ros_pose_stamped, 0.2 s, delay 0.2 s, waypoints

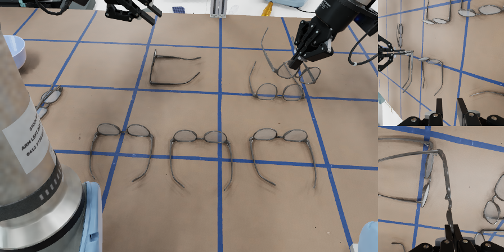R 501 -166 146, -7 42 -91, -98 -20 -1, 4. L 521 166 242, 7 -74 -67, -8 67 -74, 20. Camera -134 47 572, 69 4 -72, 6 -100 1
right_pose: {position: {x: 0.5013, y: -0.1663, z: 0.1459}, orientation: {x: -0.757, y: 0.616, z: 0.164, w: 0.143}}
right_gripper: {position: 0.0040}
left_pose: {position: {x: 0.5213, y: 0.1663, z: 0.2418}, orientation: {x: -0.053, y: 0.913, z: -0.404, w: 0.015}}
left_gripper: {position: 0.0202}

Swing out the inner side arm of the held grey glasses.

right_pose: {position: {x: 0.5310, y: -0.3147, z: 0.0859}, orientation: {x: -0.686, y: 0.724, z: 0.069, w: -0.035}}
right_gripper: {position: 0.0000}
left_pose: {position: {x: 0.5248, y: 0.1746, z: 0.2438}, orientation: {x: -0.054, y: 0.914, z: -0.402, w: -0.015}}
left_gripper: {position: 0.0195}
